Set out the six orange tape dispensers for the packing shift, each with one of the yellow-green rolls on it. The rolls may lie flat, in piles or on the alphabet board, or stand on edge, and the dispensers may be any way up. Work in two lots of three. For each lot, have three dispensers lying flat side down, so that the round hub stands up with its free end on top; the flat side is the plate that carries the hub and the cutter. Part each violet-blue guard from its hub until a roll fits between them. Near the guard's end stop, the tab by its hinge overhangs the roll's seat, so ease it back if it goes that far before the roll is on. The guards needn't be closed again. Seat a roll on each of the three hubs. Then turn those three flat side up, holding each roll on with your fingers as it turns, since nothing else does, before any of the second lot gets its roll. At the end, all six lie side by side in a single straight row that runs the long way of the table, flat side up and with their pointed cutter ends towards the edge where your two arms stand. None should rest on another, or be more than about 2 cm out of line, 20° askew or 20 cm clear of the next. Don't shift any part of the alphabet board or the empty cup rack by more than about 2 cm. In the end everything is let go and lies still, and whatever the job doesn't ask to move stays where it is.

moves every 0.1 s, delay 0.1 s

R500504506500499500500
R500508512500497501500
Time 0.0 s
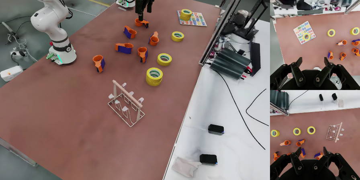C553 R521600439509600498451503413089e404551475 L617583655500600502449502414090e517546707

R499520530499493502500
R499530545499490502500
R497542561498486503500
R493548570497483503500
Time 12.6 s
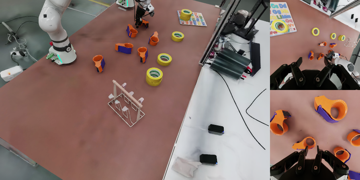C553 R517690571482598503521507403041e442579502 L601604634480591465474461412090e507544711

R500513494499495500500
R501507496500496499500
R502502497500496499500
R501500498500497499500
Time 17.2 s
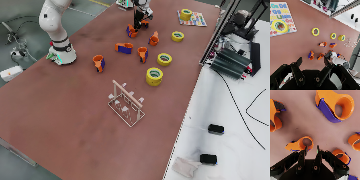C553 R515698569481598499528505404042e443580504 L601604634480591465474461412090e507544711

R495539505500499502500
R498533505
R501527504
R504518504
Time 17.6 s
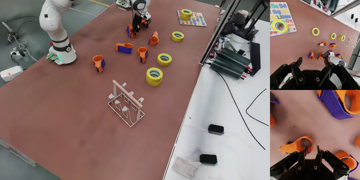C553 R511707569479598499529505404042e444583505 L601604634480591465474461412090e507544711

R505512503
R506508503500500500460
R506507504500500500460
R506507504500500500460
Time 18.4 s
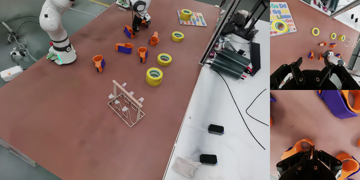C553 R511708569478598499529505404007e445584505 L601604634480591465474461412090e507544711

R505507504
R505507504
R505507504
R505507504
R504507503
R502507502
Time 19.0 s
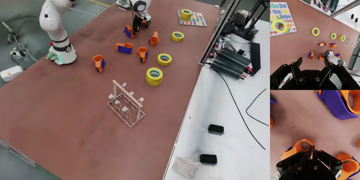C553 R512709569479598499528506404007e445585505 L601604634480591465474461412090e507544711

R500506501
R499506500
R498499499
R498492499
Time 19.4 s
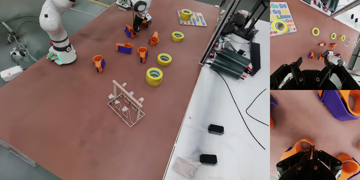C553 R513709570479598500528506404007e446586506 L601604634480591465474461412090e507544711

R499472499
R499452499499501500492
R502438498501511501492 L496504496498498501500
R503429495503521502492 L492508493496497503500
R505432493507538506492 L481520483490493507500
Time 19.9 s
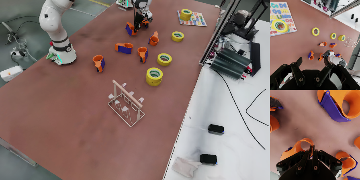C553 R515701571479598501524506403007e445584505 L600605634479591465475461411090e507544711

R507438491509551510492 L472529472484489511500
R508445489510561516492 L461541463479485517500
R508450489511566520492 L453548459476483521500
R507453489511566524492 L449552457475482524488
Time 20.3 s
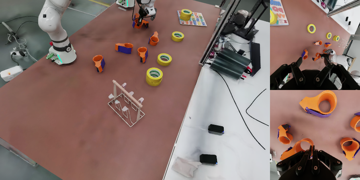C553 R521685571475594522473515405007e443578498 L592614626472583451489447416090e504544712

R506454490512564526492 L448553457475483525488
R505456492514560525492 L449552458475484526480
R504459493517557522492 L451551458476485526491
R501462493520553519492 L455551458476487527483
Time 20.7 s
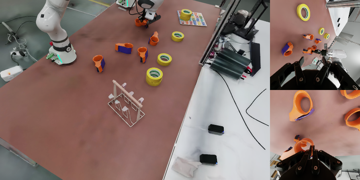C553 R528674570476581553418512444007e441575490 L574630613461558428522430432073e503544712

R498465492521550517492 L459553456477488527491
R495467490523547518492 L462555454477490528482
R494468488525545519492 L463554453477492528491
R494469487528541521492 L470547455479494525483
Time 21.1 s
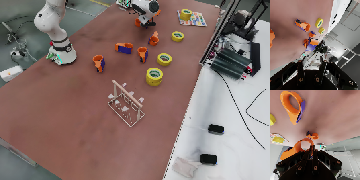C553 R534665571496559580400502494007e436569484 L557646601457528414550429451056e512545706

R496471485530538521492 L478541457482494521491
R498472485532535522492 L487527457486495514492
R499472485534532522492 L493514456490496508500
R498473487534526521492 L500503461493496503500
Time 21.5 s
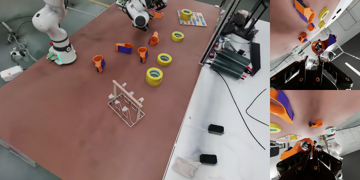C553 R537657570521530593408474529007e433566479 L545659591456506411567436462043e527552695

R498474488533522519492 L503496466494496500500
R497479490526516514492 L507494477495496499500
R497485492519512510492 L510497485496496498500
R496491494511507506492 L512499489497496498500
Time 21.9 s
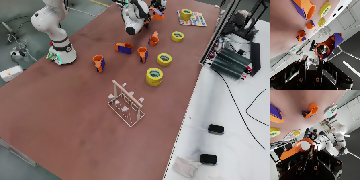C553 R538651568537505593422448534007e432566475 L542659584455502411569437464043e530555690

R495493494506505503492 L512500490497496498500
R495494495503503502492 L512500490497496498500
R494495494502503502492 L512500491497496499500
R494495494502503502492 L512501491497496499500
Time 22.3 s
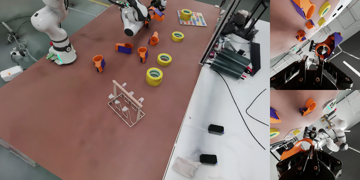C553 R539650568540501592424444533007e433567474 L542659584455502411569437464043e530555690

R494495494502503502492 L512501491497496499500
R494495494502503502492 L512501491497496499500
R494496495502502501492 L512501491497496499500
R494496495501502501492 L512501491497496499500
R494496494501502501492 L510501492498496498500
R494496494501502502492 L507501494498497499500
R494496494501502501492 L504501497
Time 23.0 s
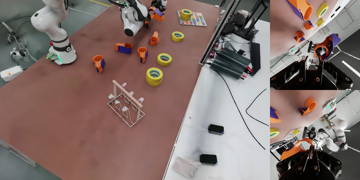C553 R539649568540500592424444533007e433567474 L544659582457500410569436467043e531556690

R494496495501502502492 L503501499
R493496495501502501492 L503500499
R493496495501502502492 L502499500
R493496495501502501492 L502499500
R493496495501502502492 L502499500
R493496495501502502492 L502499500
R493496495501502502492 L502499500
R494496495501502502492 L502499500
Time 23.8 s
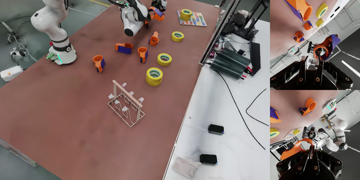C553 R539649568540500592424444533007e433567474 L544659582458500409570436468043e532556689

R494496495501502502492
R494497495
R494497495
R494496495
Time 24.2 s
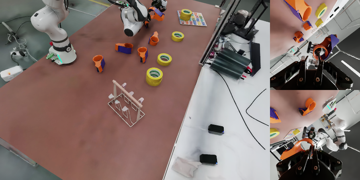C553 R539649568540500592425443533007e433567474 L545659582458500409570436468043e532556690

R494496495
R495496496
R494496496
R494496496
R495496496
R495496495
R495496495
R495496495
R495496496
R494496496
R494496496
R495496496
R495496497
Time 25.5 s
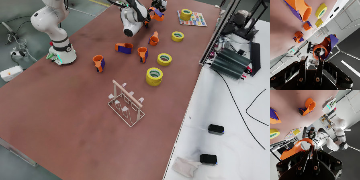C553 R538650567541500591425442533007e433567474 L545659581459500409570436468043e532556689

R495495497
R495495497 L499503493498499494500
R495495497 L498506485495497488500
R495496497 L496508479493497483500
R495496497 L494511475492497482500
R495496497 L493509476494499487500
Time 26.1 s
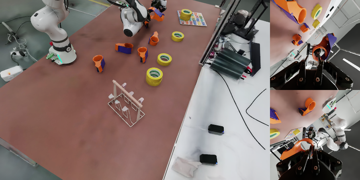C553 R538650567541500591426442533007e433567474 L545660578462500408562426475043e532556689

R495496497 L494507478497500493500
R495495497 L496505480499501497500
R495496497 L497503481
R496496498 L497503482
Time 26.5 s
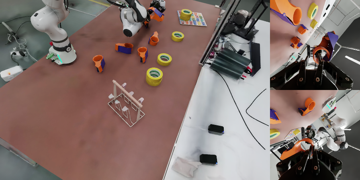C553 R538649567541500591426442533007e432566474 L543661574463500407556420478043e532558686

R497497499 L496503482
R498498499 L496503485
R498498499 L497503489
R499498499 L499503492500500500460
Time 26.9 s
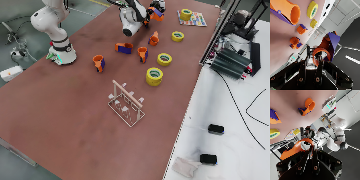C553 R538649567541500591426442534007e431566474 L542661570463500407556420478043e532558685

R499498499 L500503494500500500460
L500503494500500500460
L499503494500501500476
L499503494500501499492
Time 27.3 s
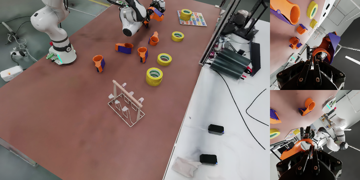C553 R537649567541500591426442534007e431565474 L542661570463499407556420478008e532558685

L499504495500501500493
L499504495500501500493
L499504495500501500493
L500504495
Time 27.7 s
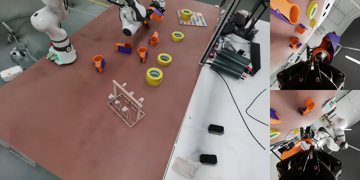C553 R537649566541500591426442534007e431565474 L542661570463499407556420478007e532558685

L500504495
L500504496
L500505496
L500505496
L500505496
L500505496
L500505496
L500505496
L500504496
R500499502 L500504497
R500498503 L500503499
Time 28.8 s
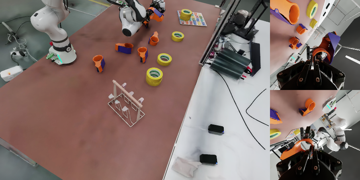C553 R537649566542501591426442534007e431565474 L542661569463499407556420478007e533559684

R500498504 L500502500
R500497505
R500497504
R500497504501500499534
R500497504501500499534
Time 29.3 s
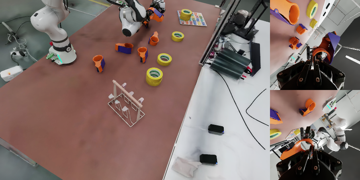C553 R537649565542501591426442534007e431565474 L542661569463499407556420478007e533559684

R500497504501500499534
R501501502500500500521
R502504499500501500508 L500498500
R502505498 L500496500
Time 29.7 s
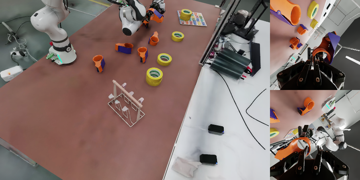C553 R537647567541499591425442533042e430565474 L542663569463500407556420478007e533560683

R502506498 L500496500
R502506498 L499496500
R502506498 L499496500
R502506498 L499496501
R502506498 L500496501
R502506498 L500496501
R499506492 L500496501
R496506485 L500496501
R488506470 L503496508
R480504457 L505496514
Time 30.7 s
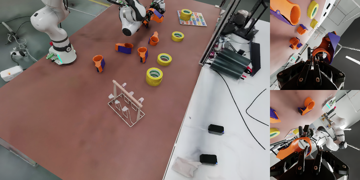C553 R537648565542499591426442534042e430564474 L542663568463500407556420478007e533560683

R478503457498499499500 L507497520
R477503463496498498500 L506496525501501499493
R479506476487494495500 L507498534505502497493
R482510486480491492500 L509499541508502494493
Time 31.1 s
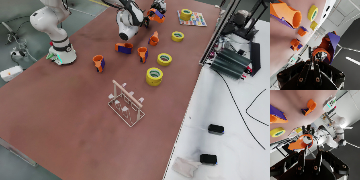C553 R535649554545499590427442536042e426562472 L545664571464501407555420477007e533559684

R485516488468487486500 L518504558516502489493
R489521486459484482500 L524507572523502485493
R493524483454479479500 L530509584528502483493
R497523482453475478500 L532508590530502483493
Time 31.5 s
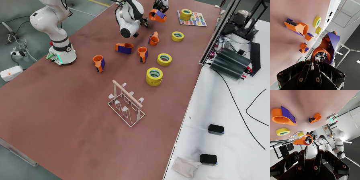C553 R530654549535521591416463540042e422559474 L553671585463521409544418463007e530555689

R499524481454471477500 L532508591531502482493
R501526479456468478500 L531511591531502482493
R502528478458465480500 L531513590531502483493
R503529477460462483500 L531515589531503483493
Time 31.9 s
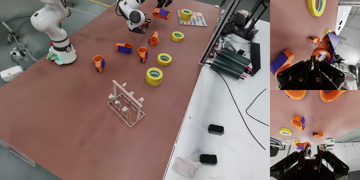C553 R528660544517557581402500521042e418556478 L565676610469556423525427436007e520548700

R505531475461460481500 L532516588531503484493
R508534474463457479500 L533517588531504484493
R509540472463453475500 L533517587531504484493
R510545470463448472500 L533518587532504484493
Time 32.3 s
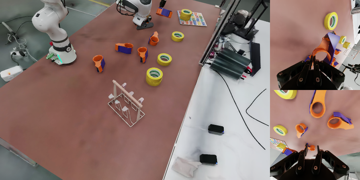C553 R526667537503584554405520475042e419557482 L578683636479583448508449414007e515546705

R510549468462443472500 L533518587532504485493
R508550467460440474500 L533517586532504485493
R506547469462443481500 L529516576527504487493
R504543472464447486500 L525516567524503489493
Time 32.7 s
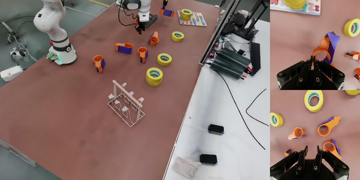C553 R527678528508598519442520421042e421558485 L590690661492598481495480402007e515546707

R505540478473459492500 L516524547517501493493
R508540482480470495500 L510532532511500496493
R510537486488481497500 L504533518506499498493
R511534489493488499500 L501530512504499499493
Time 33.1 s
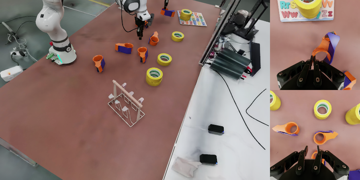C553 R526687523514599496477499403042e424560488 L596696674500600497491497400007e519547707

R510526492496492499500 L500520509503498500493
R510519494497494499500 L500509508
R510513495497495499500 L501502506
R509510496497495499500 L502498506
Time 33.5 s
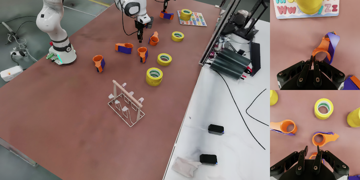C553 R526692521514599494481497402042e426561489 L595703675499600499490499400007e525549704

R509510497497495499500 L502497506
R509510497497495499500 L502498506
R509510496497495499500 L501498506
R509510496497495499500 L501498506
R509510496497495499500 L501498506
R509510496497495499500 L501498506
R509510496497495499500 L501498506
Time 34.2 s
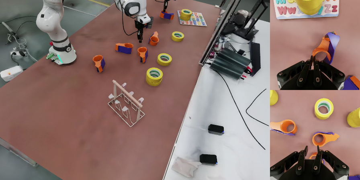C553 R526692521514599494481497402042e427562489 L596702675500600499490499400007e525549704

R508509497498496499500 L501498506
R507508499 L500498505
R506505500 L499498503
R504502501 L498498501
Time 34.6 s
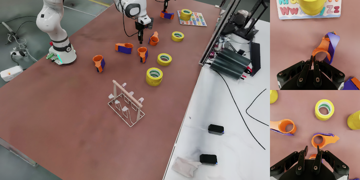C553 R528694520515599492484495401042e428562489 L596702676500600500492500400007e525549705

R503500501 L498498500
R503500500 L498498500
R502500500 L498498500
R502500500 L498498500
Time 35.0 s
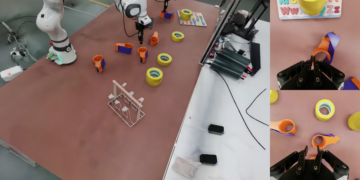C553 R528694521516599493485495401042e428563489 L596702676500600500492500400007e525549705

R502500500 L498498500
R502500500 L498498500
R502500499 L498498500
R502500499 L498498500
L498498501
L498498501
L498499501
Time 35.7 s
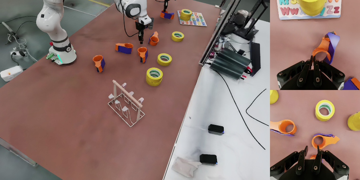C553 R528694520516598492485495401042e428563489 L596702676500600500492500400007e525549705

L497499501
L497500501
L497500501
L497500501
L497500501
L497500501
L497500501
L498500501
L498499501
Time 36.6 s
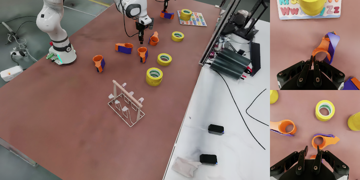C553 R529694520516598492485495401042e429563489 L596702676500600500492500400007e525549705

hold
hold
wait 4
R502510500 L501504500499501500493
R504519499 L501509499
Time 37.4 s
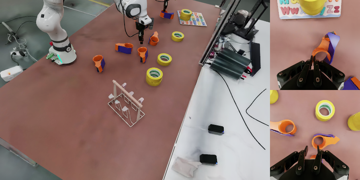C553 R529695520516598492485495401042e429563489 L596702676500600500492500400007e524549705

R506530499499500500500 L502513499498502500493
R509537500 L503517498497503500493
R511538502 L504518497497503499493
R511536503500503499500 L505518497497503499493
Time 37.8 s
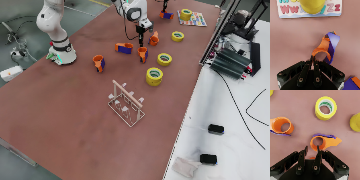C553 R529702519515598491487493401042e433566489 L595703677500600500492500400007e525549705

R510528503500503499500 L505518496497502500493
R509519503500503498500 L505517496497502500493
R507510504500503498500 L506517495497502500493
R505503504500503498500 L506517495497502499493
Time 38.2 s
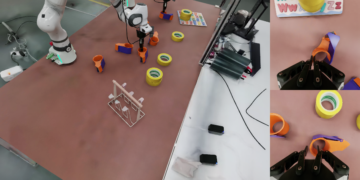C553 R531711518514598490487492401042e438572490 L594705677500600500491500400007e527550705

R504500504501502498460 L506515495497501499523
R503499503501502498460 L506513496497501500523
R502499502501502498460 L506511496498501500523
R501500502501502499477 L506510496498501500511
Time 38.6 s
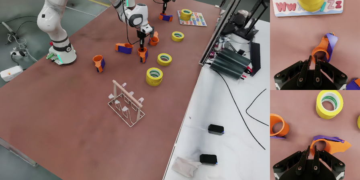C553 R532711519515598490487492401015e439572491 L595707677500600500490500400025e528550704

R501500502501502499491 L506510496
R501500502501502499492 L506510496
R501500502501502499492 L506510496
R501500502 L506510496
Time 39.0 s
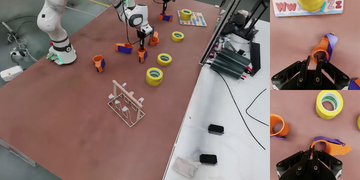C553 R532711519515598490487492401008e439572491 L595707677500600499490499400030e528550704

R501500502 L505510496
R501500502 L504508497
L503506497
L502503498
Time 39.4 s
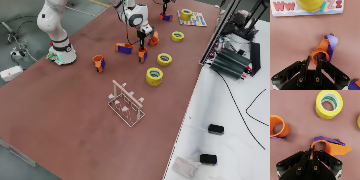C553 R532711519515598490486492401008e439572491 L596709676500600498490498401030e530551703

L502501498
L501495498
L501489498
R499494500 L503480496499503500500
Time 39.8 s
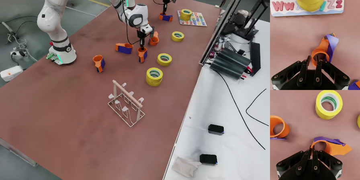C553 R532711519515598490485493401008e439572491 L596709676500600498490498401030e531551703

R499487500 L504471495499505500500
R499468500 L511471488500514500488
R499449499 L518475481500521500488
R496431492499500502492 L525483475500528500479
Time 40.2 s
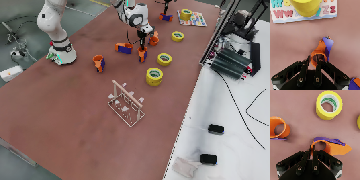C553 R533709520516598491485493401008e438571490 L599704674501600497482498402024e529551703

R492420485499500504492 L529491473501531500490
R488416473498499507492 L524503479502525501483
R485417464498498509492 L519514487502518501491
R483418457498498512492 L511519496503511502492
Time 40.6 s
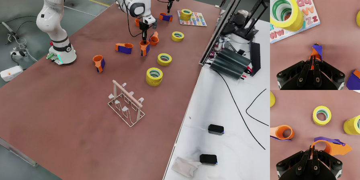C553 R535690515515598487484490402008e430564488 L607701665502600495457497410005e530552702

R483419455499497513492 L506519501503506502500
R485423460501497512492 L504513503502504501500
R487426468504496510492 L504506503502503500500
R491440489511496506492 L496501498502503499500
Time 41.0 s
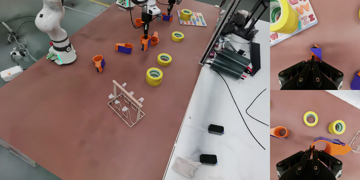C553 R533667499505598483486484402008e422558485 L608706664499600496452496412000e536555700

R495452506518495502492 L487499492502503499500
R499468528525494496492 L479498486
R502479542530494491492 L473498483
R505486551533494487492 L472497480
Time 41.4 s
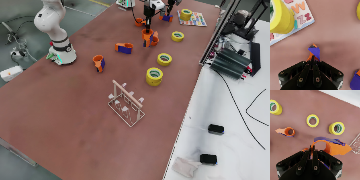C553 R536654500506600500489500401008e418556483 L605707661499600496450496413000e536555699

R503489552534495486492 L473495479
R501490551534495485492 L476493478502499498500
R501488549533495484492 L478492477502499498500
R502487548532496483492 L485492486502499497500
